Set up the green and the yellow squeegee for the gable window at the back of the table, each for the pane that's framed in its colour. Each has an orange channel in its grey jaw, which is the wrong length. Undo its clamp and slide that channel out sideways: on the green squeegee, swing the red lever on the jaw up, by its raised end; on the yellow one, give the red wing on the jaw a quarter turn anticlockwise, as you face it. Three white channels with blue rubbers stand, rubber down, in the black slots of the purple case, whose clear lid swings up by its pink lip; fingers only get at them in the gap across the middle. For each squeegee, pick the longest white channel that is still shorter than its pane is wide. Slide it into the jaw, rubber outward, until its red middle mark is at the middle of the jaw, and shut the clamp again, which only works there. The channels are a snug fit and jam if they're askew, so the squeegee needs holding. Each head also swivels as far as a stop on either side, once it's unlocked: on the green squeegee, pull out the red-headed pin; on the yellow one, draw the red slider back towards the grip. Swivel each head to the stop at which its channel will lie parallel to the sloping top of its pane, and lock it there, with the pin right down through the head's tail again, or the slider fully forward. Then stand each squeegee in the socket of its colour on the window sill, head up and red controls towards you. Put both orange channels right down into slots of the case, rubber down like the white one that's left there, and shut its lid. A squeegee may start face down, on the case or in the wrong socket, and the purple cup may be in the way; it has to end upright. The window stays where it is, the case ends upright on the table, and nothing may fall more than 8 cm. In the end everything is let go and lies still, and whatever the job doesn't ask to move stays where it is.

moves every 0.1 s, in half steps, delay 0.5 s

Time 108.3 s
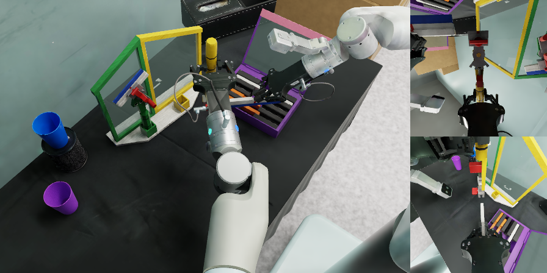C559 R534675385426567490488501599009e662635403 L506638385487491599401500486022e508624243

R487488504
R493490505
R495490505
R495490505
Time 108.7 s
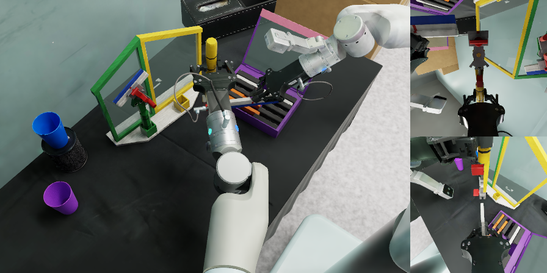C559 R532675385426566489487502599009e661635403 L506638385487491599401500486022e508624243

R495490503
R498494502
R498496502
hold
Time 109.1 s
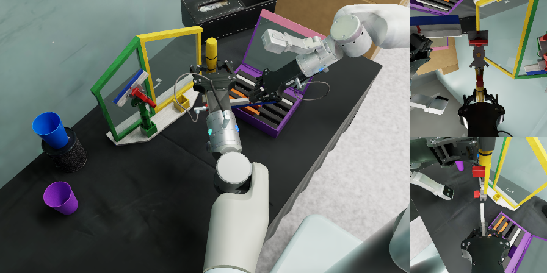C559 R531675385426566489486501599009e659635403 L506638385487491599401500486022e508624243

hold
hold
hold
R492496499
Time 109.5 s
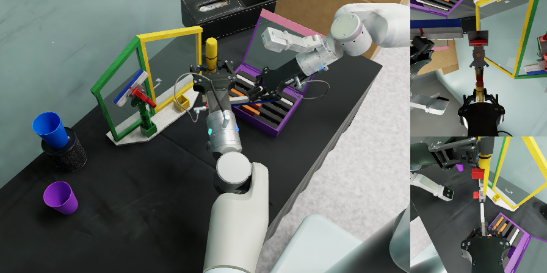C559 R531674385425566490486500599009e659635404 L506638385487491599401500486022e508624243

R486490500500502498492
R486492500
R486496500
R486502500
R486502498
R484500498
R490500499
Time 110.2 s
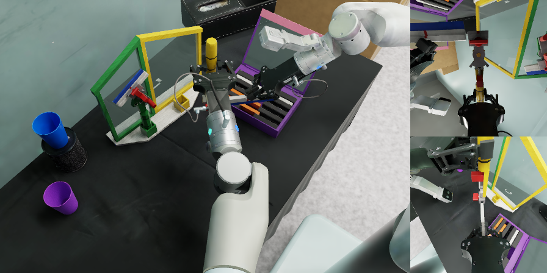C559 R529672385425566490487500599009e657636403 L506638385487491599401500486022e508624243

hold
Re501490506
Re501490506
hold
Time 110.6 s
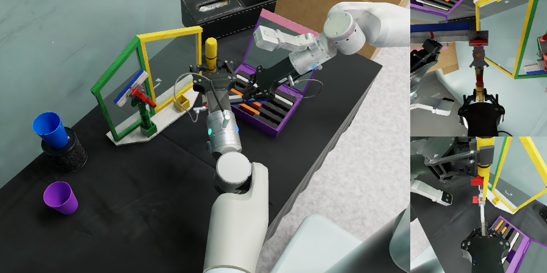C559 R526672385426566490487500599009e654637403 L506638385486491599401500486022e508624243

hold
hold
R484500500
R466500497500500502492
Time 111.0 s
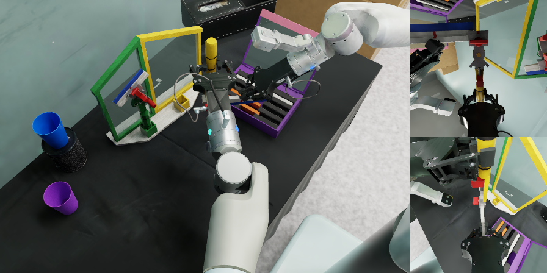C559 R525672384426566490487500599009e653636404 L506638385486491599401500486022e508624243

R456500493
R455500493500498502492
R455500493
R456500495500500502492
R474500496500500502514
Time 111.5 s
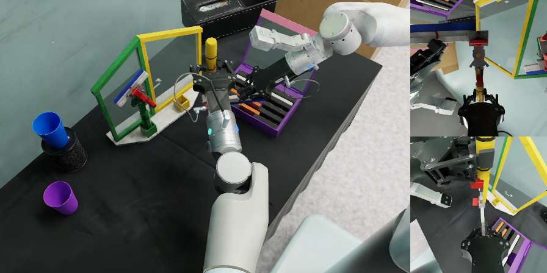C559 R522672384425566490487500599009e650637404 L506638385486491599401500486022e508624243

R490500499500500502511
R498500500500500500509
hold
hold
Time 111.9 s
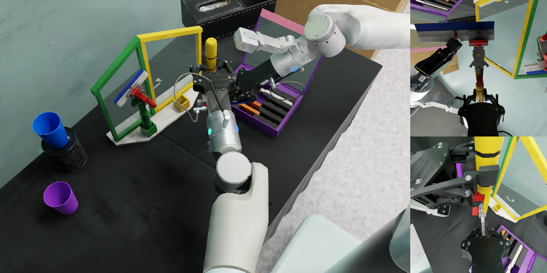C559 R514673383425565489486500599009e643638403 L506638385486491599401500486022e508624243

hold
hold
R516504502500500502500
R534504505
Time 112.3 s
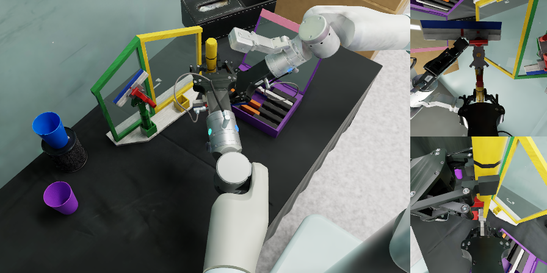C559 R513672383424564490486500599019e642638403 L506638385487491599401500486022e508624243

R545506507500500502500
R544504505
R528504502
R510502500500500502481
R502500498500500502481
R502502500500500500491
